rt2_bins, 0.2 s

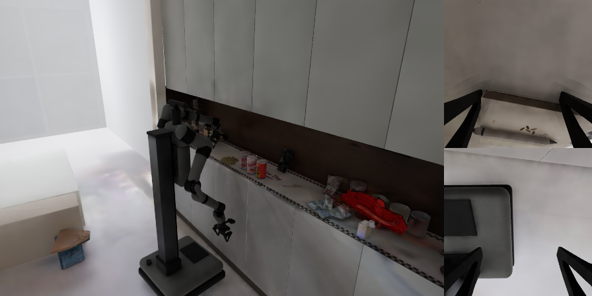R 180 -271 -429, 8 0 -100, 0 -100 0, 89. L 574 278 13, -7 11 -99, -81 -59 0, 90. Base. Camera -948 -1527 849, 63 70 -34, 75 -67 0

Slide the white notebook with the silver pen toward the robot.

0 128 128 128 128 128 128 2 120 130 128 130 129 121 1 128 128 128
